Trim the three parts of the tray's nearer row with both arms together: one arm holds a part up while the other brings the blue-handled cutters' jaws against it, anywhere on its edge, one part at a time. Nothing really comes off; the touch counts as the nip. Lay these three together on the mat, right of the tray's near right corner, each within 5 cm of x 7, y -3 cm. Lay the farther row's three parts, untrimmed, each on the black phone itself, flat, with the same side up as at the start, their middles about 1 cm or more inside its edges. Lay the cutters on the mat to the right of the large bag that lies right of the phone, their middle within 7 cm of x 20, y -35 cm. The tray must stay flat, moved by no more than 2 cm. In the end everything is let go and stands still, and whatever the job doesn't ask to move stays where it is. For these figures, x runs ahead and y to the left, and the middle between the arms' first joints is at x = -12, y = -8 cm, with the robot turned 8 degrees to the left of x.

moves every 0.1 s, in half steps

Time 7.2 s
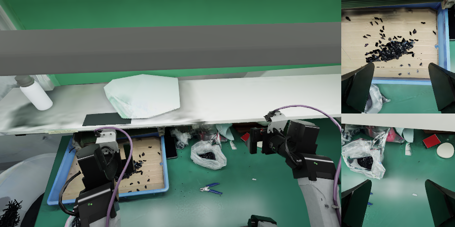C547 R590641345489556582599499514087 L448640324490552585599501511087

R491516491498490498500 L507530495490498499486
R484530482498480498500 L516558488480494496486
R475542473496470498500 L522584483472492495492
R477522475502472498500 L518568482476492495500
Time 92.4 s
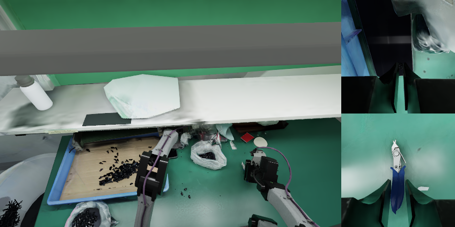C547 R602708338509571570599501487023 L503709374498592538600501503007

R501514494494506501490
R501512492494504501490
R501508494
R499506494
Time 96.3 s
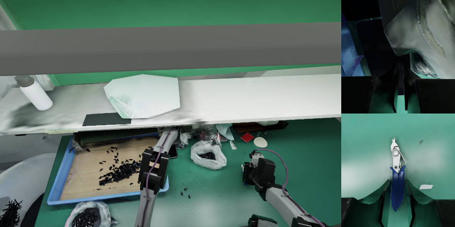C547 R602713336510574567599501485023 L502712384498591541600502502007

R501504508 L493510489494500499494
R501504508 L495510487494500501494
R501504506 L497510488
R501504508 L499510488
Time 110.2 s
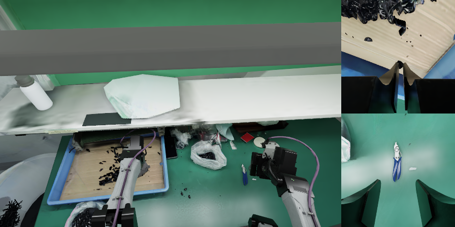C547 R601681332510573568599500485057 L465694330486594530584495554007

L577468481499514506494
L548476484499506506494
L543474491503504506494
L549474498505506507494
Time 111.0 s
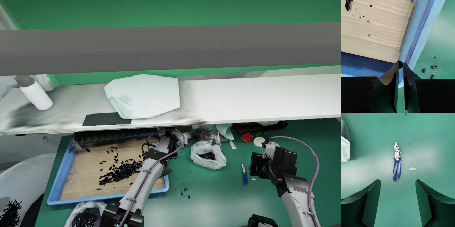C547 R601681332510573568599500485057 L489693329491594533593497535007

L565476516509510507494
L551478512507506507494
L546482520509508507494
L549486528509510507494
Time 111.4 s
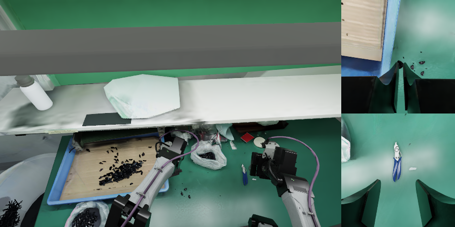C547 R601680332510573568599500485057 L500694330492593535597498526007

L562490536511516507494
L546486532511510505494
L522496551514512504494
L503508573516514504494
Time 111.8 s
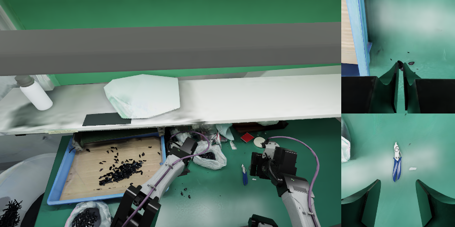C547 R601680332510573568599500485057 L508696331494593535598500518007

L503520593518520504494
L498510578516516504494
L494502586516516502494
L493498594516518500494
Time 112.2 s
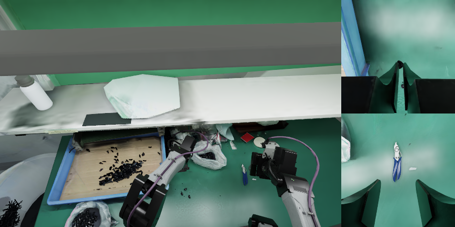C547 R601680332510573568599500485057 L509704341494592538600503509007

L491504610514520500494
L490502583512516499494
L488496583508512499494
L487488589506508497494
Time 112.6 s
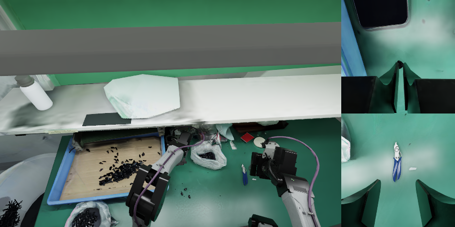C547 R601680332510573568599500485057 L507708352496592540600503503007

L483488603504504497494
L478490578
L477492558
L481488544
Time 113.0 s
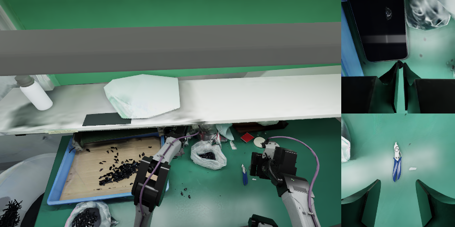C547 R601680332510573568599500485057 L506710365497591542600501503007

L481488544496504502494
L477490538
L476490529494502501494
L477490519494502501494
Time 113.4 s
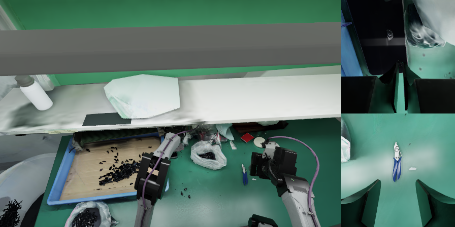C547 R601680332510573568599500485057 L505710372498591541600501502007

L480488518
L480488516
L480488518
L480490518
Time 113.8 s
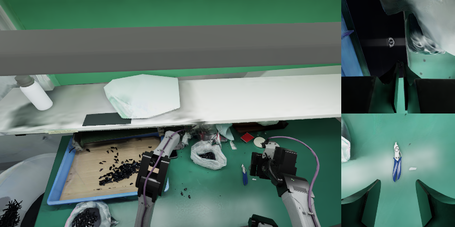C547 R601680332510573568599500485057 L505711374498591540600501502007

L480488514
L481488508
L483486504
L483486504
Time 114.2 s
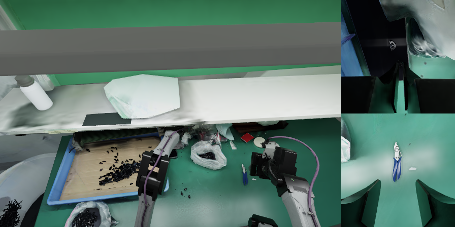C547 R601680332510573568599500485057 L505711375498592540600501502007

L483486504
L485486504
L485488504
L492492501
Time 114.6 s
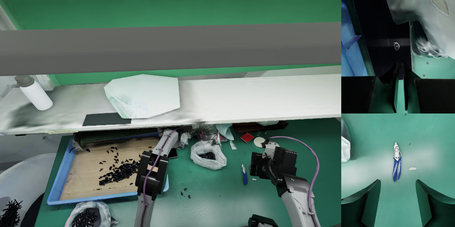C547 R601680332510573568599500485057 L503709376498592540600501502007

L496498498
hold
hold
hold
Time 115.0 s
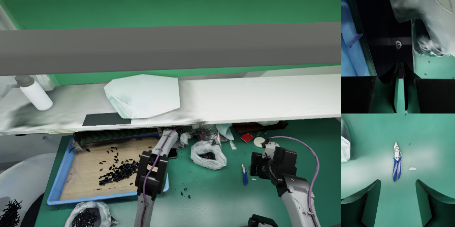C547 R601680332510573568599500485057 L502709375498592539600502501007

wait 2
L502502502
L502506502
L502510502
L502512502
L502512502
L502514502
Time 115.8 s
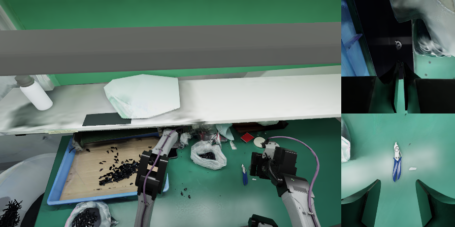C547 R601680332510573568599500485057 L502710375498592538600502501007

L502516502
L502518502
L502520502
L502520502
L502522502
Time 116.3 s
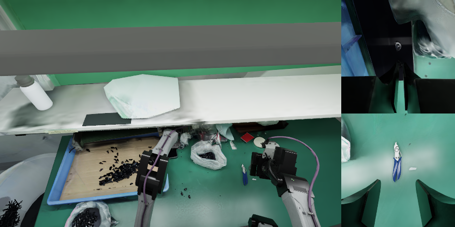C547 R601680332510573568599500485057 L502711376498592539600502501007

L502520500
L500518500
L500516500
L502514502
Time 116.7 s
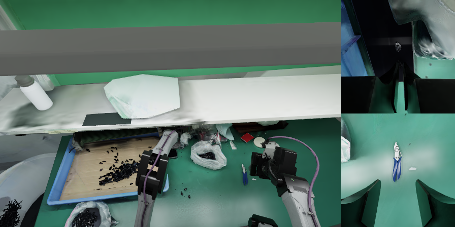C547 R601680332510573568599500485057 L502711376498592538600502501007

L502514502
L502512500
L500510500
L502506502
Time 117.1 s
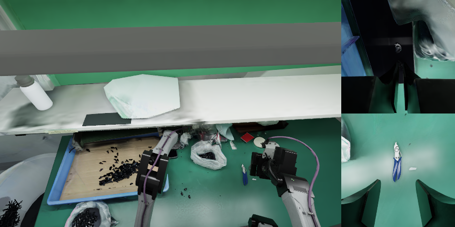C547 R601680332510573568599500485057 L502713375498592538600502501007

L502502502
hold
L502504502500500500514
L502502502500500500510
L502502502500500500508
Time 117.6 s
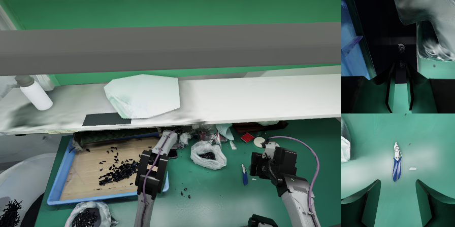C547 R601680332510573568599500485057 L501713375497592538600503501016

L505502505
L505502505
L505502505
L506496503
L506492503
L506484501
L506478501
L507476493
L508472487
L512470467
L516470448
L524466420
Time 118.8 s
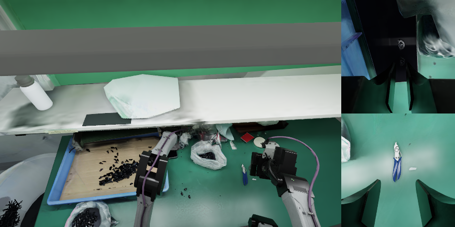C547 R602680332510573568599500485057 L502713373498592539600502501016

L530462405
L526462423
L521452428506496499500
L517442429512494497500
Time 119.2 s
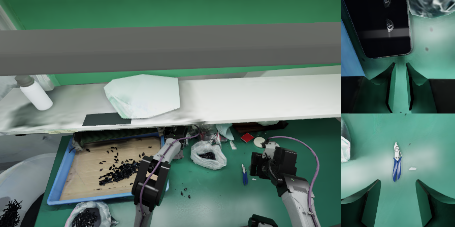C547 R602680332510573568599500485057 L505713358498594535600503498016

L517428424519494496500
L520422452523494497500
L521406446520508498500
L515398425516522502500
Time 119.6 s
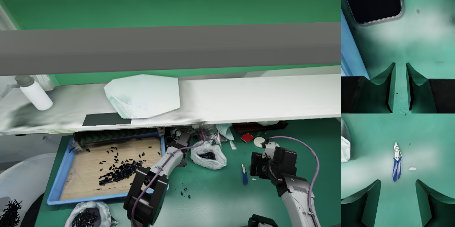C547 R602680332510573568599500485057 L509706346501592539600502494016

L491396406509536505500
L470394400507546509500
L435422424501544510506
L414454441497542512506
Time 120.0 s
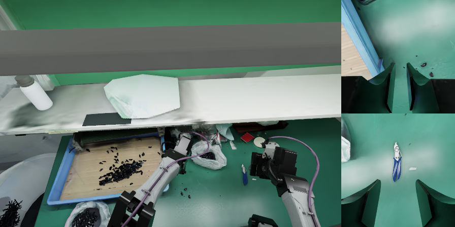C547 R602680332510573568599500485057 L505693335507590543597504475020

L402476458495540511500
L427484467495530509500
L435480470497534506500
L433476474500536504500
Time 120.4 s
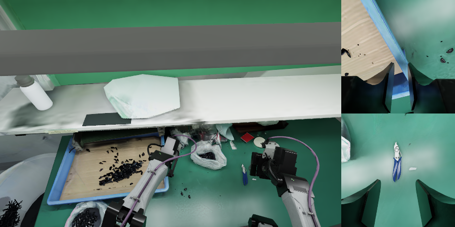C547 R602680332510573568599500485057 L493694333508592539592508462022

L417476472498538504500
L432476476500530504500
L437478474500534504500
L433482470498538504500
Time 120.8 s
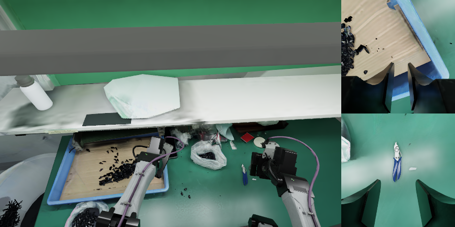C547 R602680332510573568599500485057 L481693332511592536587509451022

L421480468498540504500
L437478470500532504500
L443480469500536502506
L439480468498538502506
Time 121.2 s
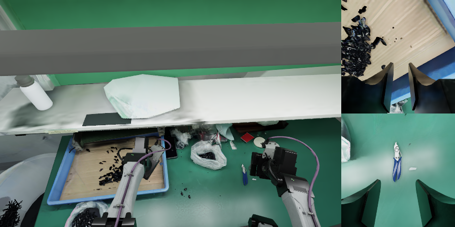C547 R602680332510573568599500485057 L468693331514593535579510440025

L425482467498540502500
L443480471498534502500
L455496476496536502500
L456512481492536501500
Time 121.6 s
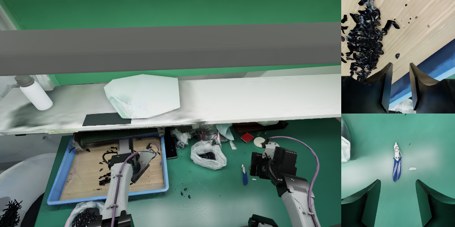C547 R602680332510573568599500485057 L457694329516594531571511430027

L454522482490534499500
L468534484486524498500
L492532487488518497500
L507528491491512495500
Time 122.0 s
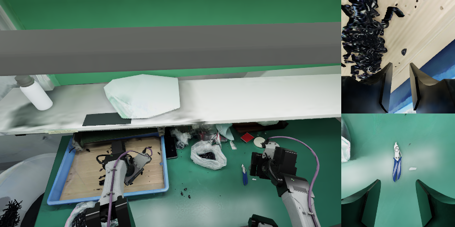C547 R602680332510573568599500485057 L450701327518596523564506424027

L509526491491508495500
L511524491493506495500
L511520495495504495500
L509514495496502498500
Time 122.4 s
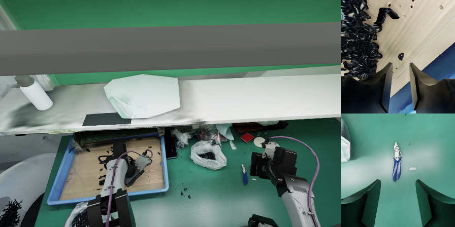C547 R602680332510573568599500485057 L450706327520596518563502422027

L509512495496502498500
L509512495494502497500
L509514493494502497500
L509510493494502497500
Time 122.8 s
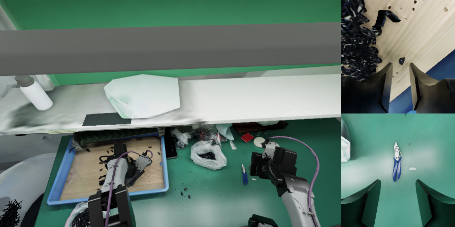C547 R602680332510573568599500485057 L450709327520596517563501422027

L509502493
L509498493
L509496493
L509496493
L509496491
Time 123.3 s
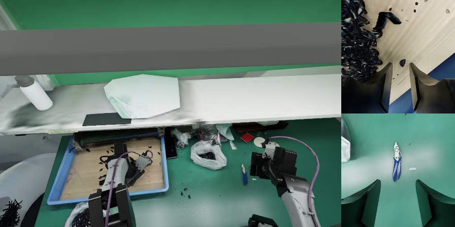C547 R602680332510573568599500485057 L450709328520596517563501422027

L507496493
L505496491
L505496491
L505496493
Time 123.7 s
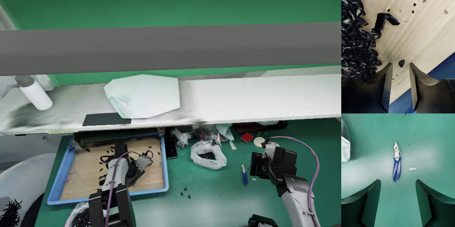C547 R602680332510573568599500485057 L451709327520597516562500422027

L503496492
L502496496
L502496498
L500496500
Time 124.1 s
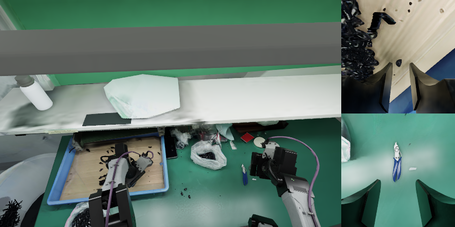C547 R602680332510573568599500485057 L451709326521597515562498422027

L500496502
L500496502
L500496502
L500496502
L500496502
L500496502
hold
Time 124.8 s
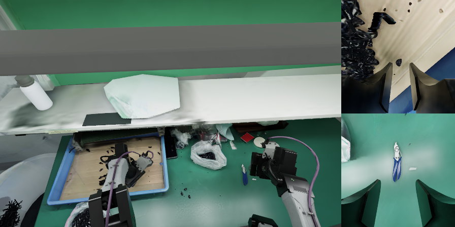C547 R602680332510573568599500485057 L451709326521597515562499422027

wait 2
L498504504
L497508508
L497508508
L497510508
L497512508
L497516508
L497518508
L497522508
L497522508
L495520509
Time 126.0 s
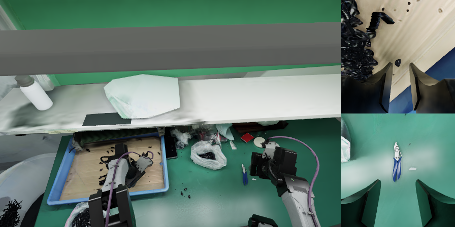C547 R602680332510573568599500485057 L452709326521597515562499422027

L495518509
L495518509
L495518509
L495518509
L497516508
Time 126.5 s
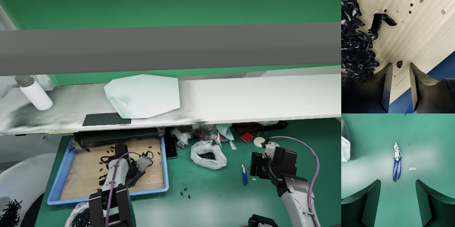C547 R602680332510573568599500485057 L451710327521596516562499422027

L498514504
L498508502
L498504502
L500504500
L500504498
L500504500
L500504498
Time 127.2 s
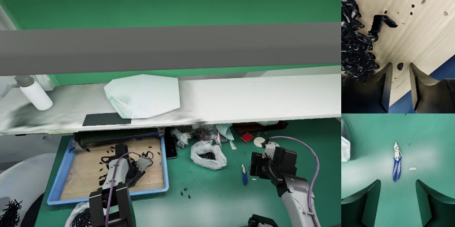C547 R602680332510573568599500485057 L451711327521597516562499422027

L500504500500500500472
L500504500500500500472
L500504498498500500487
L500504498498500500493
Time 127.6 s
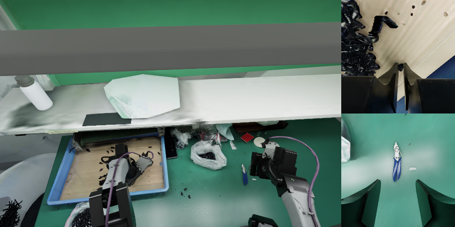C547 R602680332510573568599500485057 L451711327521596516562499422008

L500504498498500500493
L500504498498500500493
L500458498506500501493
L498414498516500502493
L514378502524496503493
L528348505530492502493
L554376507524482501493
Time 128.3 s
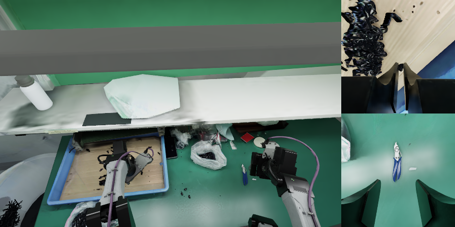C547 R602680332510573568599500485057 L453698329519594527562509422008

L580422502511472495493
L592460493501466492493
L586472492499458494493
L577472497502452496493
